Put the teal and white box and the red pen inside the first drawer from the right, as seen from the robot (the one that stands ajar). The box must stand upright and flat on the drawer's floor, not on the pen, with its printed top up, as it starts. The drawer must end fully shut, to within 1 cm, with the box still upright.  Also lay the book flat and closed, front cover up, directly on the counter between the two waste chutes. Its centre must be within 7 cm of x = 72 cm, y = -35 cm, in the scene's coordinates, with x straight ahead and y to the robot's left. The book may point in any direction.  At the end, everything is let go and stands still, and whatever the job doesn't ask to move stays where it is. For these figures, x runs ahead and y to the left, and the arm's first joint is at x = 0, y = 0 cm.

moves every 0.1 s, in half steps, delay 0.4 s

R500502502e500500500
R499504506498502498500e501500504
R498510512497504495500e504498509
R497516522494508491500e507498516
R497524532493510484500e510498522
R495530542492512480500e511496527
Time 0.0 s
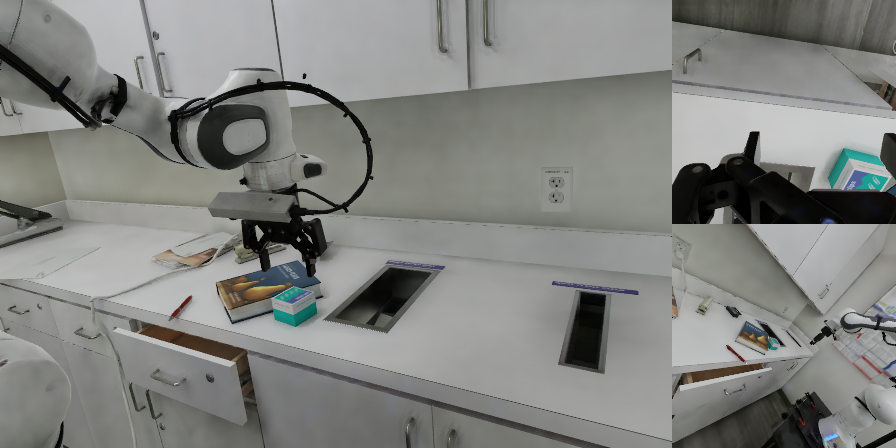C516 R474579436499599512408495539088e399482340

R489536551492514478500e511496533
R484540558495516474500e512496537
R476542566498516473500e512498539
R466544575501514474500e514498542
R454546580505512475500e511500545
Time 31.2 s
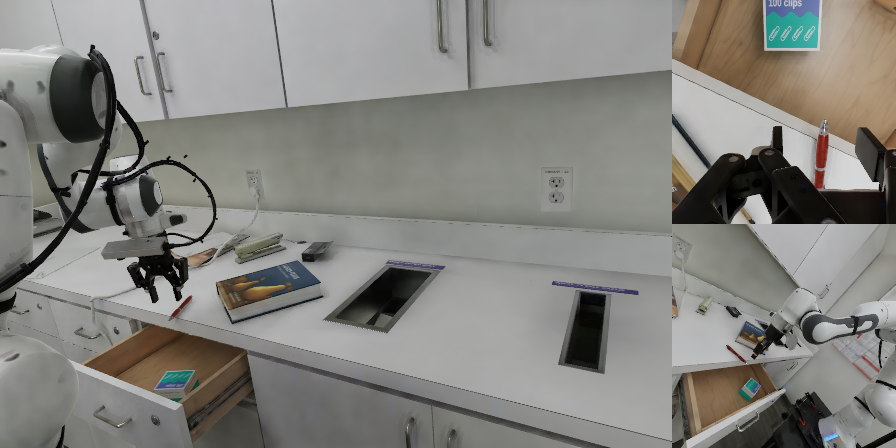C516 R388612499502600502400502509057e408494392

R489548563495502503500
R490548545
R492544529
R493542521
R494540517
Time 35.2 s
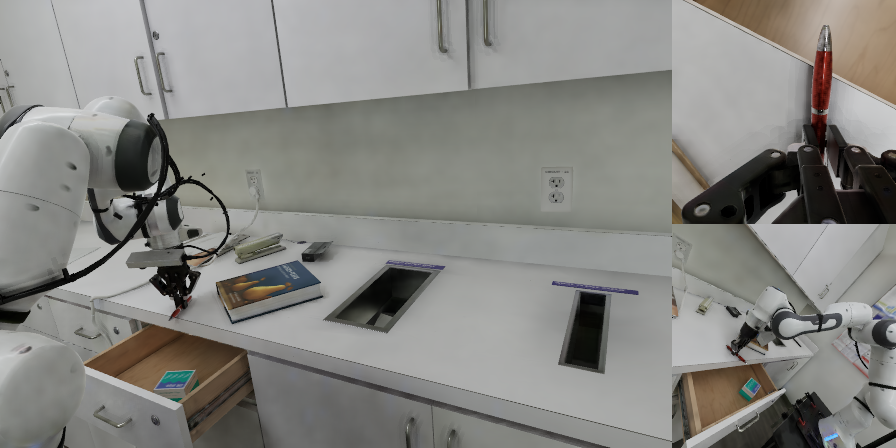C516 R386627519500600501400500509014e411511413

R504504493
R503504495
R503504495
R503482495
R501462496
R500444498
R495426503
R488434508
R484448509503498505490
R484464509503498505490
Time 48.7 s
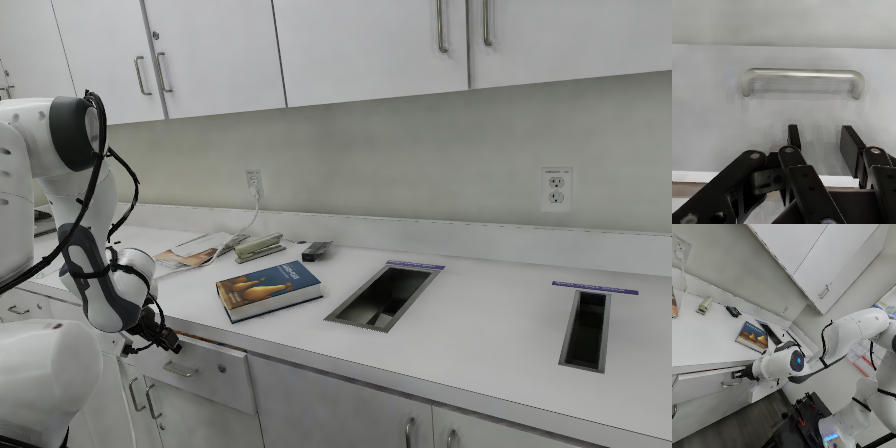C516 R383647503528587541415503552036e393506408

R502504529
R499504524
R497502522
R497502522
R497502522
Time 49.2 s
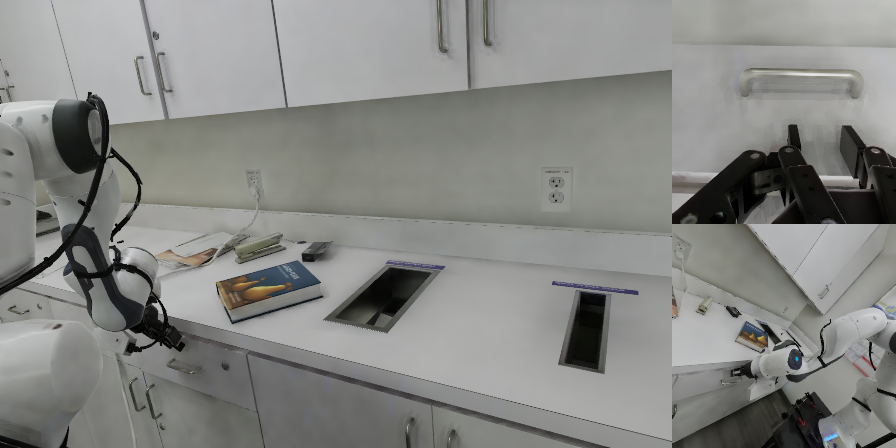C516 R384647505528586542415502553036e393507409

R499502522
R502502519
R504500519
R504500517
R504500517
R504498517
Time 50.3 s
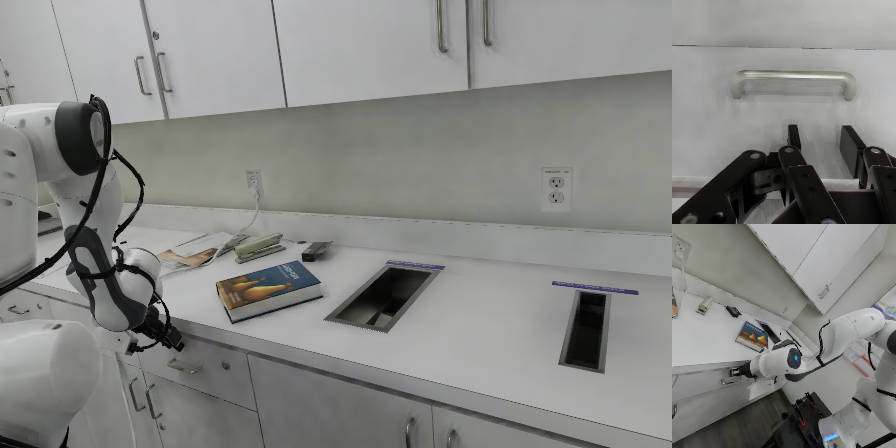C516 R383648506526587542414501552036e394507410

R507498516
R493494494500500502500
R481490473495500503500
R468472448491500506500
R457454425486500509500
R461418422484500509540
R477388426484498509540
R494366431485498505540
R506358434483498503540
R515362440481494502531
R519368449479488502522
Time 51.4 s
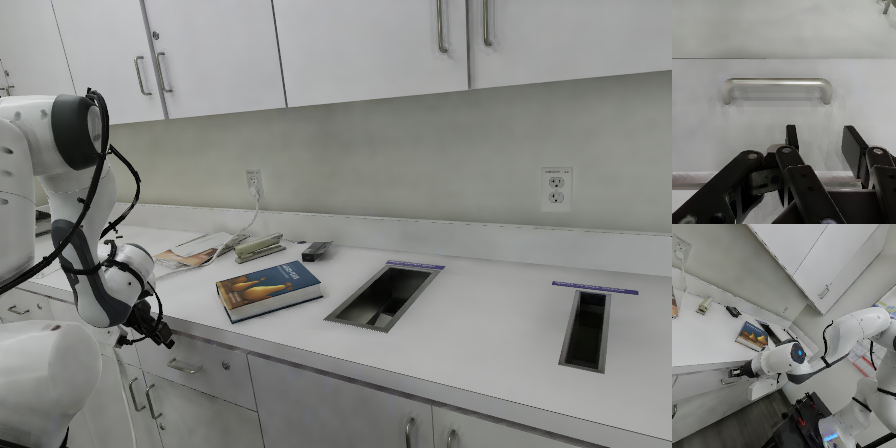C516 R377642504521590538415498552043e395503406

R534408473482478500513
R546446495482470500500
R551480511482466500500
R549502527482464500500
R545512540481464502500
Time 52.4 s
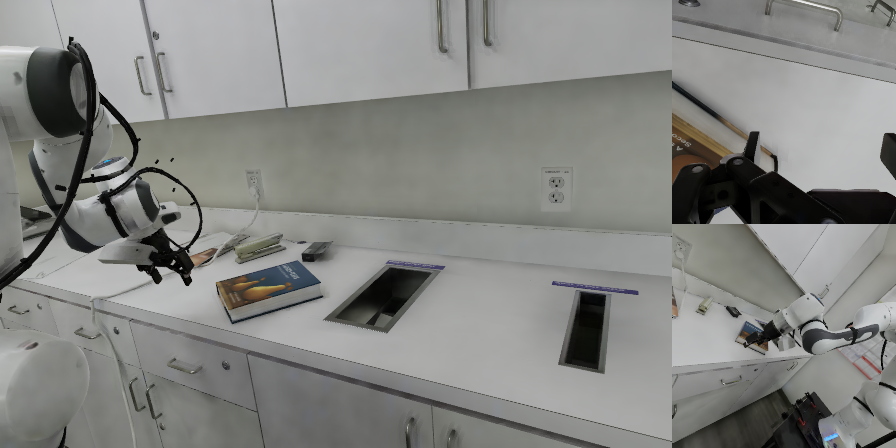C516 R391608511509595530405500530088e404492390

R527518563483460504500
R525518565483460504500
R523518564483460504500
R523516566483460504500
R520516568483462504500
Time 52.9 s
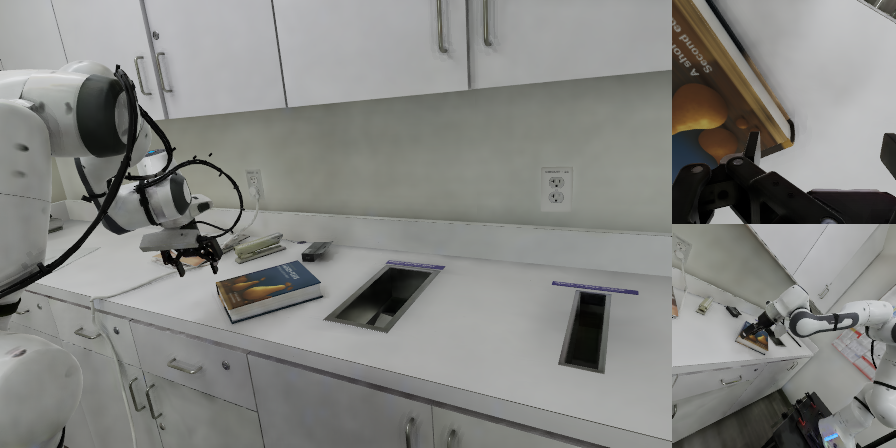C516 R403609525504597525400502508088e412500400

R522518570483462504500
R521520572483460504500
R521520572485462505500
R513546562485468503500
R504564548485474501500
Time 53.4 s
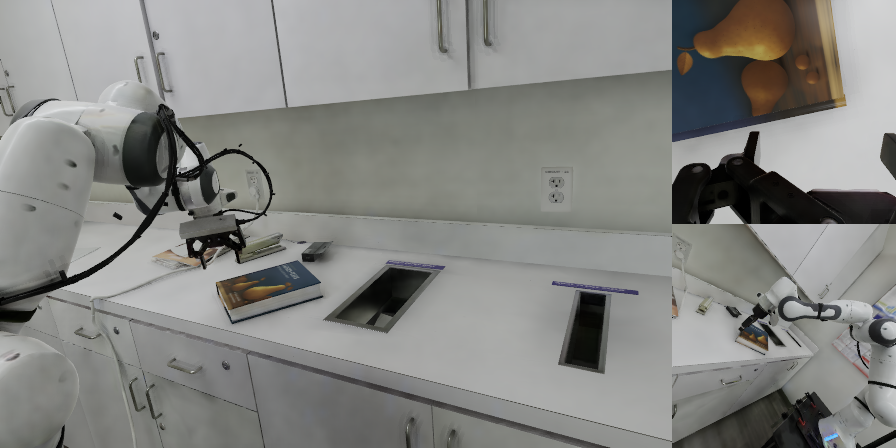C516 R415609539500598518402504482088e419513412

R491574535486478499500
R482572519488486499500
R476560509490490500500
R476546499490494498500
R477534493491494496500
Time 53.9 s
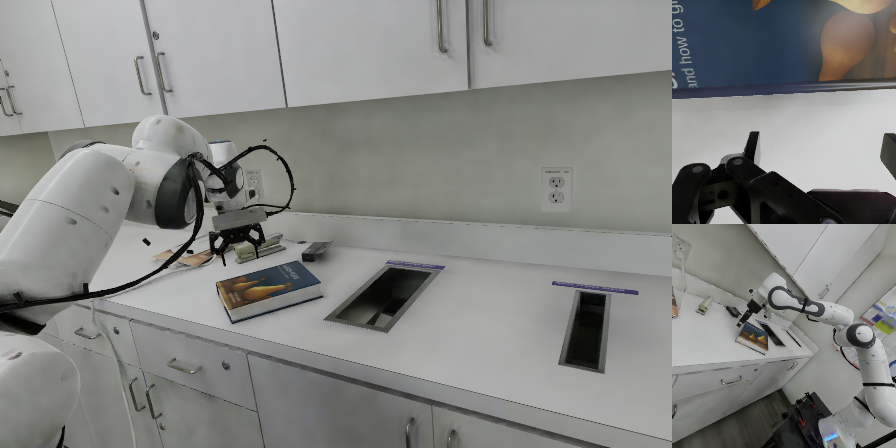C516 R424614549497599512406501465088e421529422

R475524491493496496500
R476520487493496496500
R477520485491496496500
R477522485491496496500
R477524483491496496500
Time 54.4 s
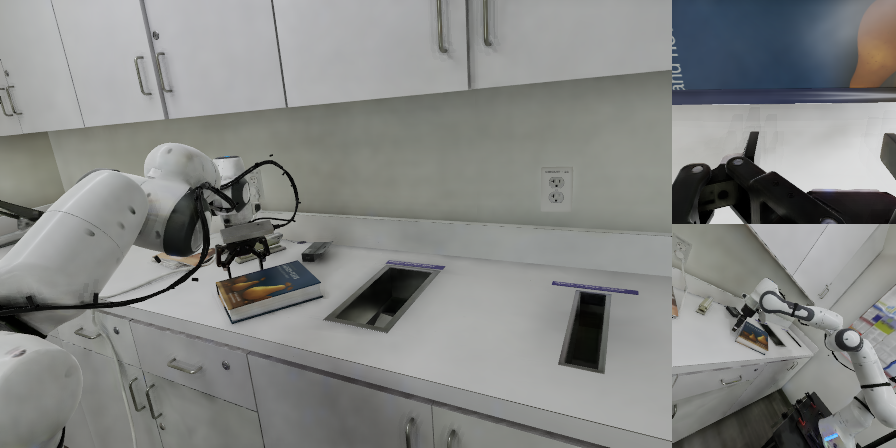C516 R424624551496600509407500462088e420540426

R475522484491496496500
R475516484492496498500
R474510486492496498500
R474506488492496498500
R474506488493496496500
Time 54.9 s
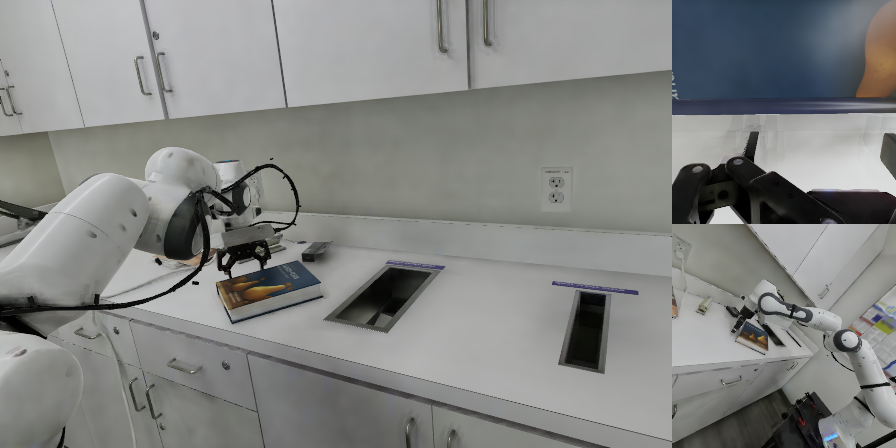C516 R425627551497600507407500462088e420542427

R474506488495496497500
R475506491495496497500
R486504491
R495502493
R503500497
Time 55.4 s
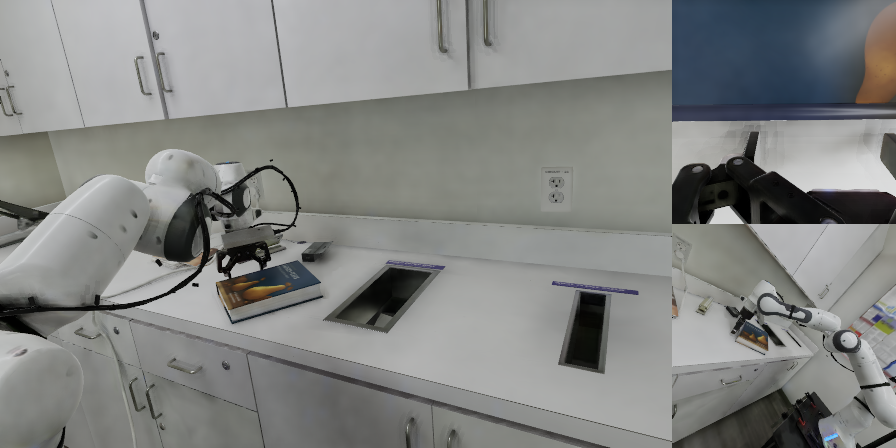C516 R424628550497600506408500462088e420542427

R506498499
R504498499
hold
hold
hold
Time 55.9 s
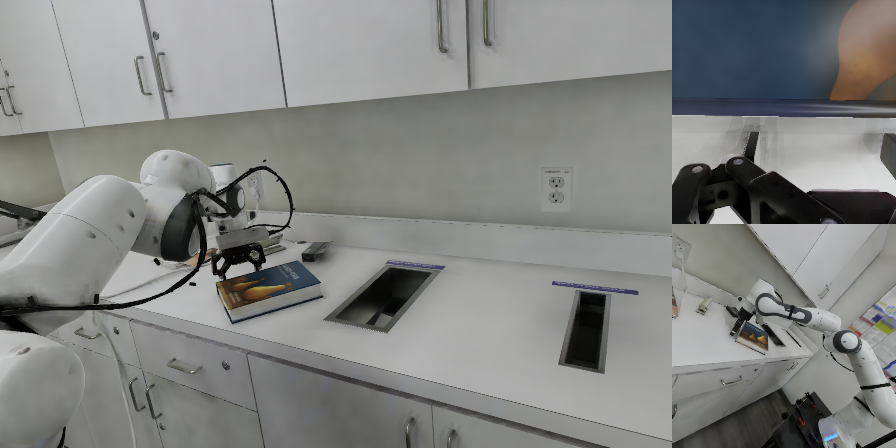C516 R421629549499600504408500460088e418542428

R505500485496502499500
R512498472490502498500
R517498457485500495500
R520496445483496492500
R517492430485486493500
R514492413487478493500
R521494390486468491500
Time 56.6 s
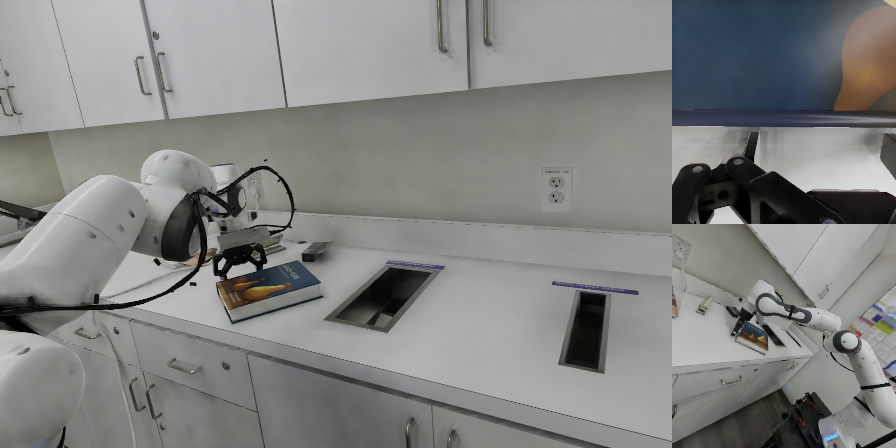C516 R422629547499600501408500460088e418542428

R529494375486462491500
R536494369488460491500
R539494365489458494500
R543494364493458494500
R548494363495456495500
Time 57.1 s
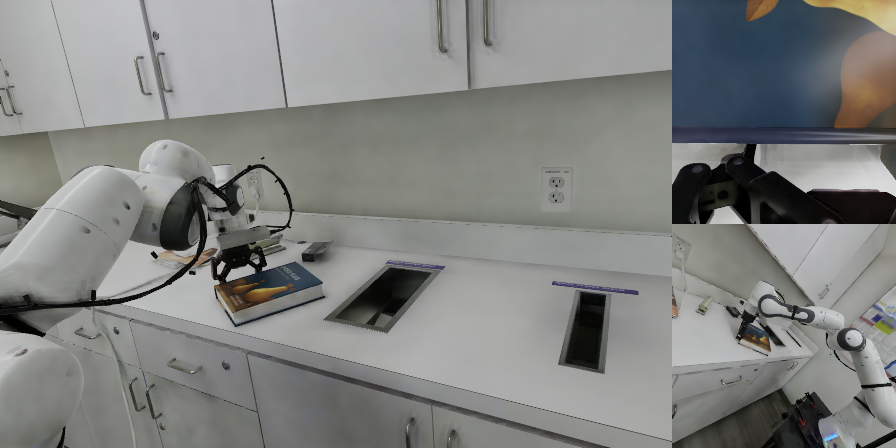C516 R424629539503600495412500452088e420536425

R551494366497456495500
R555494367497456495500
R558492373499456496500
R563492378499456496500
R567492385501458496500
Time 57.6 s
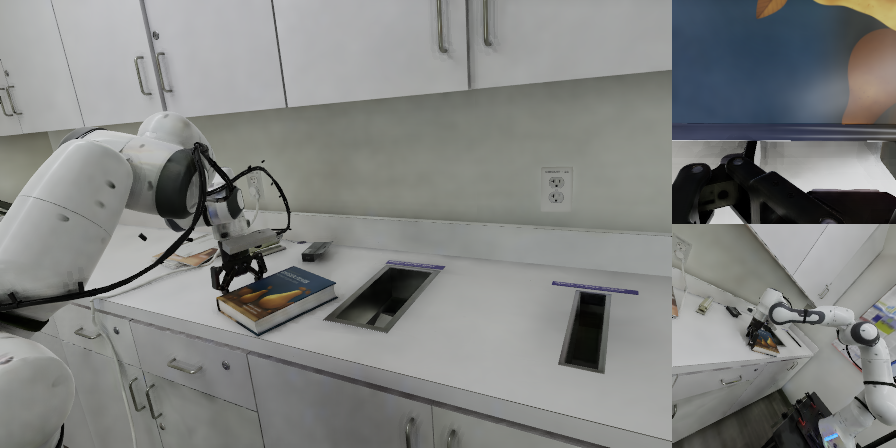C516 R428629523506599492425499434088e426521416

R573490395501458494500
R579490406501462494500
R581490415501464494500
R578490431503470497500
R578488443503476497500
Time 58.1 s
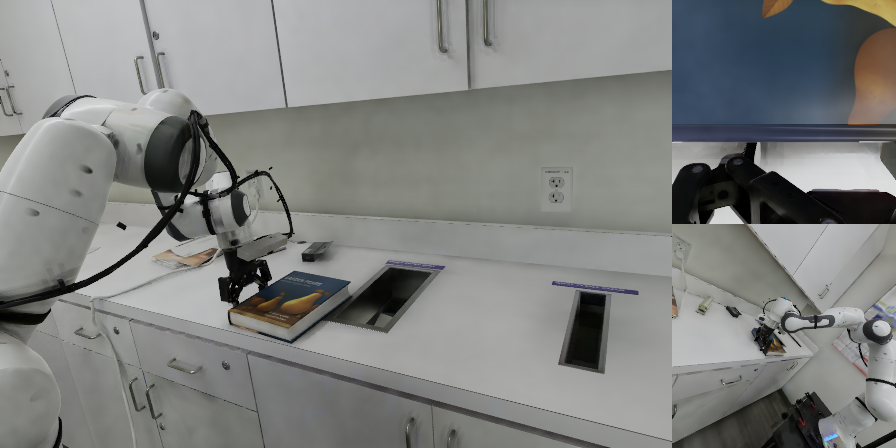C516 R437629507508599492444498417088e430510405

R577488453503482497500
R580488460505486495500
R581488466505490495500
R582488468505492495500
R585486467505494495500
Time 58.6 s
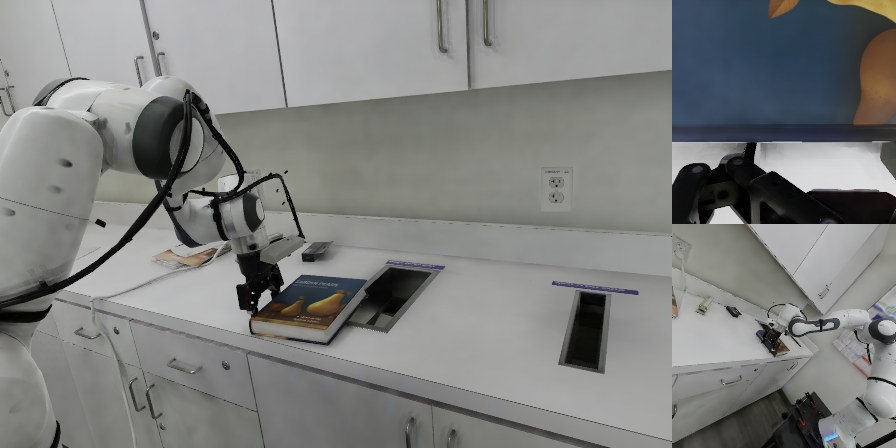C516 R449630496509599493459497409088e433505398

R585486467505496495500
R586486463505494495500
R586486461505494495500
R584486459505492495500
R584486459505492495500
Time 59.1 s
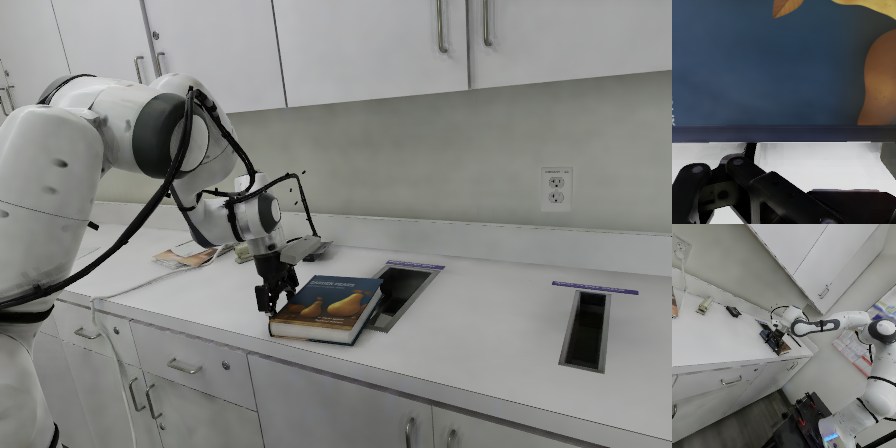C516 R460630492509599493463497407088e436505394

R584486459503494495500
R586486459503494495500
R588486459505496495500
R592486462505496497500
R596486463505498497500
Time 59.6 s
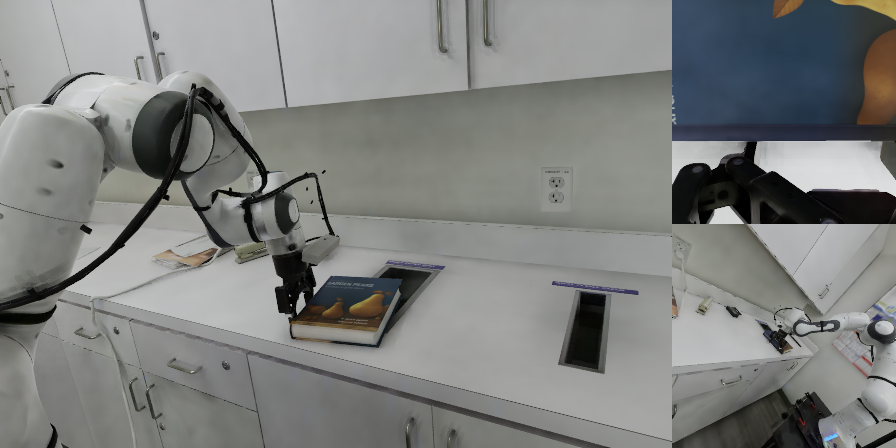C516 R471629487509599494465497406088e440504391

R600486464505498497500
R601486468505500497500
R598488470505500497500
R598490474
R597492476
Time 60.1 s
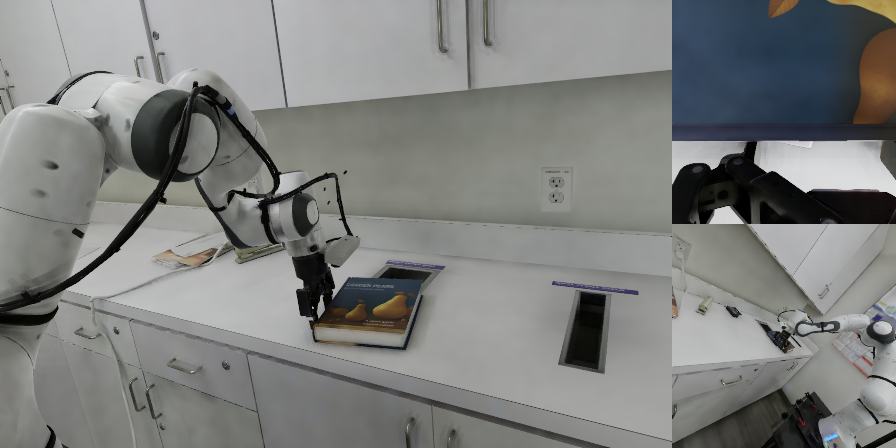C516 R485629481510599494467497406088e443505388

R597494476
R599498476
R600500474
R500500500500500500500
R500500500
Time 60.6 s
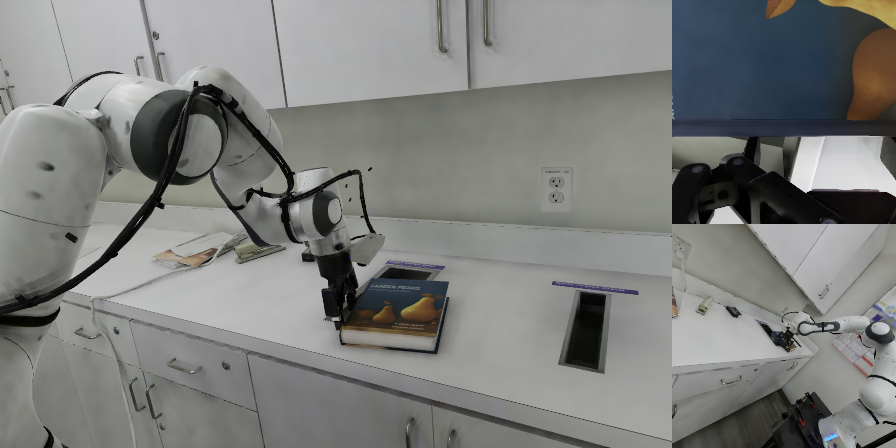C516 R498628476511599494467498406088e446505385

R491500502
R491500502
R502500498
R511502496502500498500
R526502491
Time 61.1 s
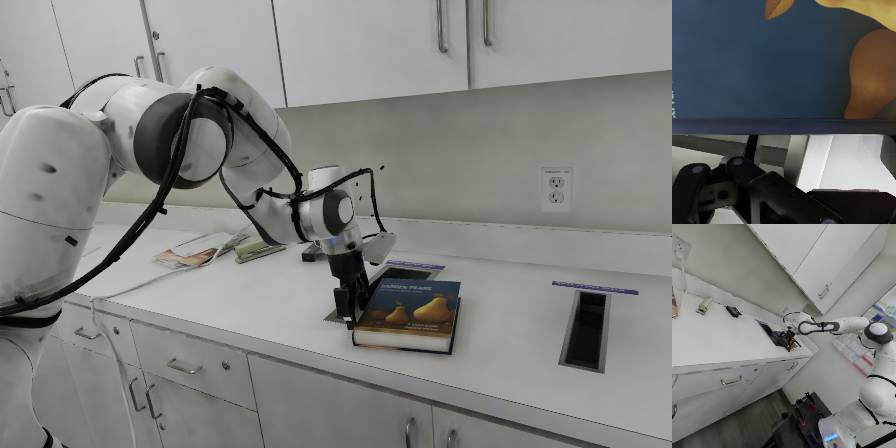C516 R503627474511599494467498406088e447506385

R541502488502502498500
R557502483502504498500
R572502480502506498500
R581502476
R583504473
R584504471
R580506470
R578506472
R578506472
R577504473
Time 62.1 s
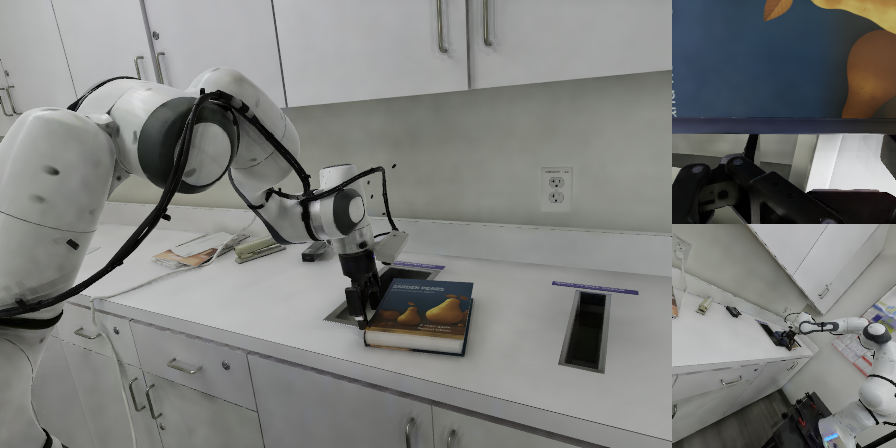C516 R510627472511599495465499406088e449507384

R577504473
R577504473
R578504472
R580504472
R577502473
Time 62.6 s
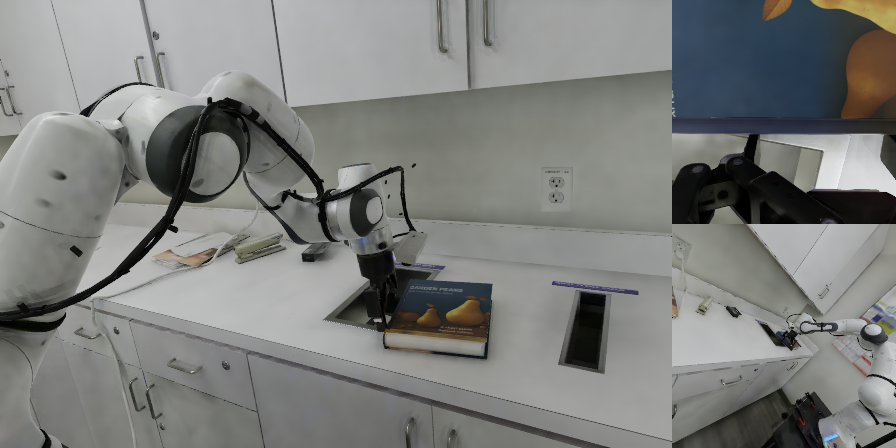C516 R519627469511599495464499407088e453510383

R577504473
R577504473
R544494487
R510482500
R481448510
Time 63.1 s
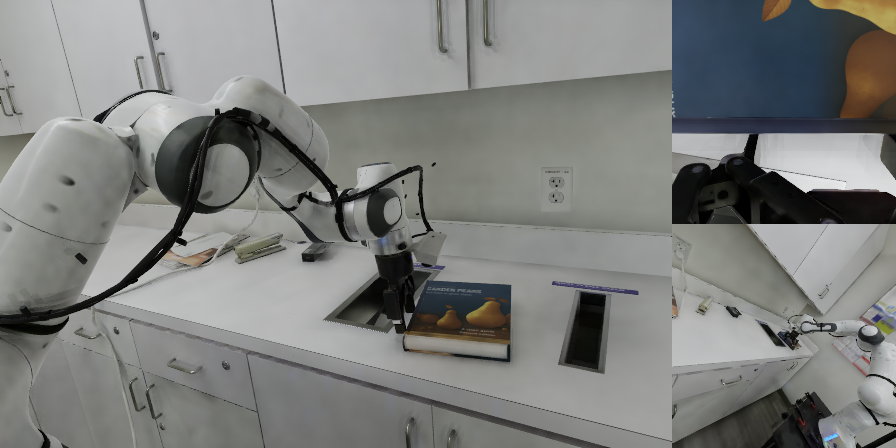C516 R529627465511599494464499407088e456512382

R461412518
R460398516
R461396512
R471430504
R478464499
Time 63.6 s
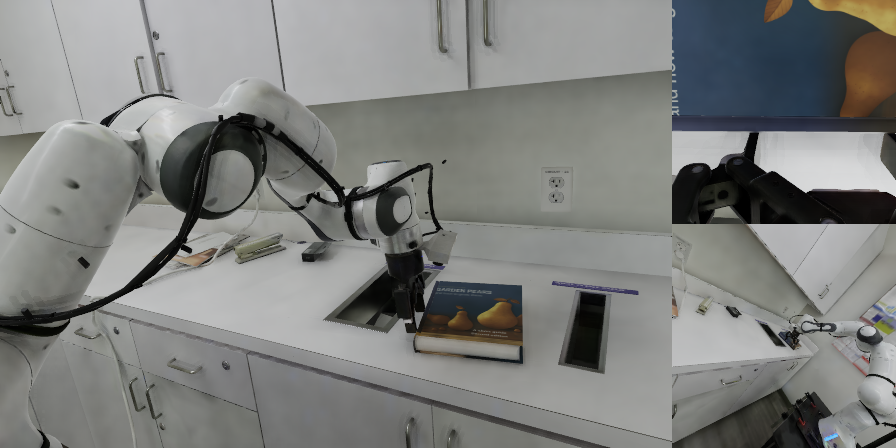C516 R533625464511599494464499407088e456513381

R480490498
R480504500503500505500
R480504500503500505500
R484500501
R490496500
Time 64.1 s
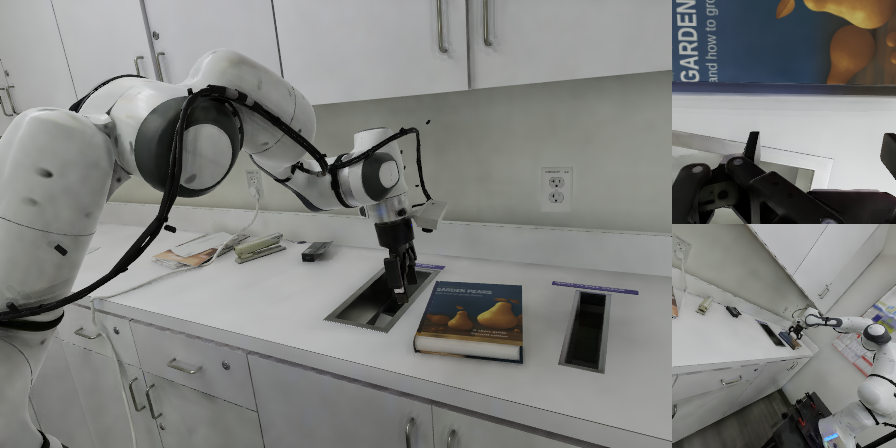C516 R530610466513599494464499407088e451507380

R496494501
R500494500
R502496500
hold
hold
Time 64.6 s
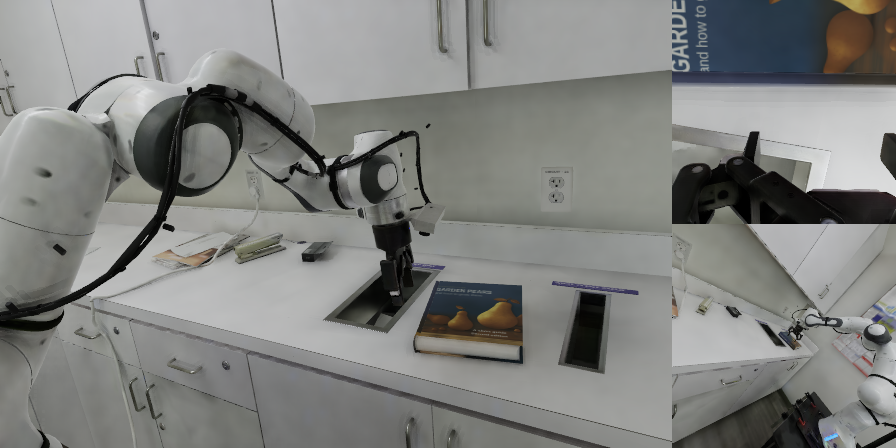C516 R528611466511599494464498407088e451507380

R501502504
R501502504
hold
hold
hold
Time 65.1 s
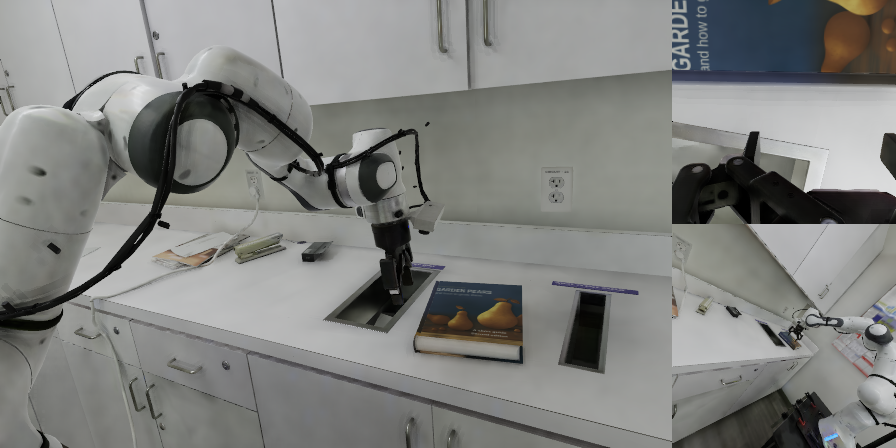C516 R528610465511599495464499407088e451506379

hold
hold
hold
hold
hold
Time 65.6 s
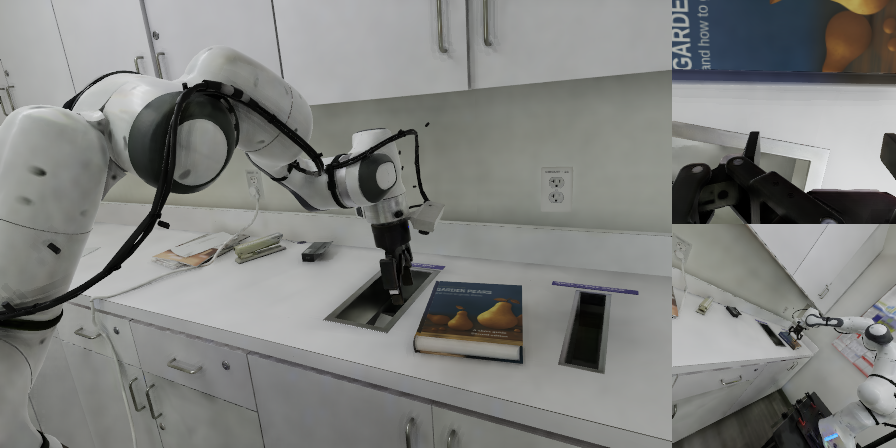C516 R527610465511599495464500407088e451506379

hold
hold
hold
hold
hold
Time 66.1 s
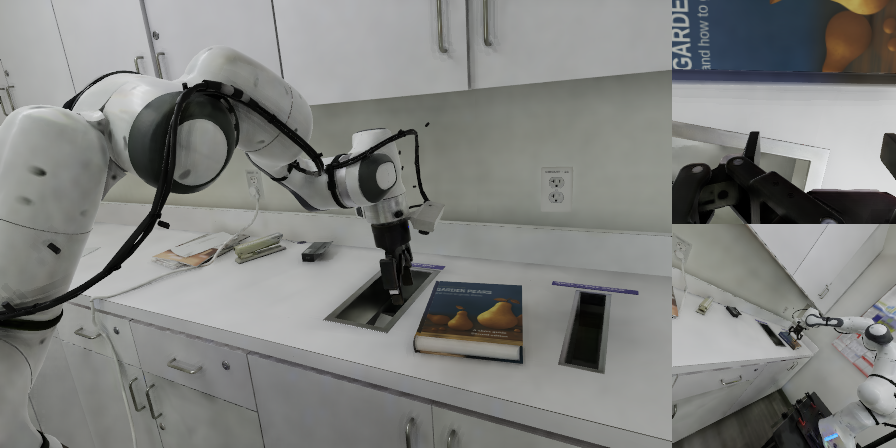C516 R527610465511599495464500407088e451506379

done
